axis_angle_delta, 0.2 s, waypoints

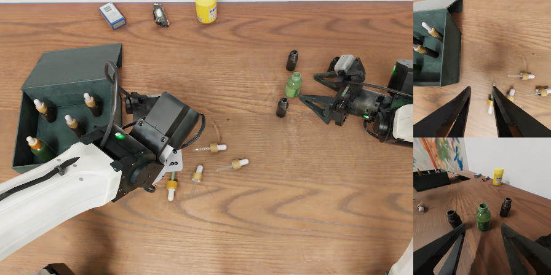R 452 -178 53, 51 82 -25, 85 -53 -2, 61. L 278 140 105, 52 16 -84, 15 -98 -9, 36. Camera 6 -4 711, 44 7 -90, 5 -100 -5

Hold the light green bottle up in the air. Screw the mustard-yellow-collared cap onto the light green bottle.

right position: 0.0 0.0 0.0; rotation: 0.35 -0.12 0.93 0.1; gripper: 6.2
left position: -4.6 -2.2 -1.9; rotation: -0.08 -0.93 -0.37 13.2; gripper: 3.6
